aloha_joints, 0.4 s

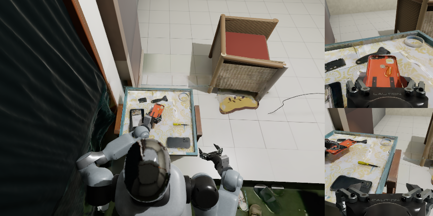R joints -108 81 73 136 13 -34 -47, 295 -315 169, 78 23 -58, 27 -96 -2, 101. L joints 31 -60 30 -97 -57 23 -38, 580 14 59, 79 -28 -55, -33 -94 0, 76. Camera -92 -42 1332, 49 1 -87, 2 -100 0
[0.543, -1.047, 0.523, -1.687, -1.000, 0.397, -0.662, 0.75, -1.878, 1.422, 1.270, 2.378, 0.220, -0.598, -0.823, 1.00]

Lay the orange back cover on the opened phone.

[0.641, -1.041, 0.463, -1.760, -1.018, 0.343, -0.868, 0.34, -1.878, 1.422, 1.270, 2.378, 0.220, -0.598, -0.823, 1.00]
